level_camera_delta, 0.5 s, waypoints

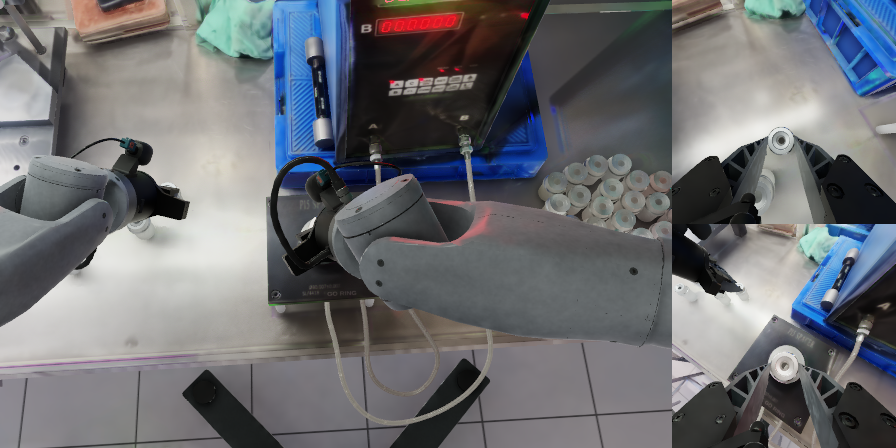R -16 714 265, -27 88 39, 82 0 57, 29. L -251 829 358, 15 88 45, 95 -1 -31, 29. Camera 879, 0 94 35, 100 0 0

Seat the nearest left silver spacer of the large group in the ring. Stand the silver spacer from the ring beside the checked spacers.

R501506503500500500486 L500495500500500500517
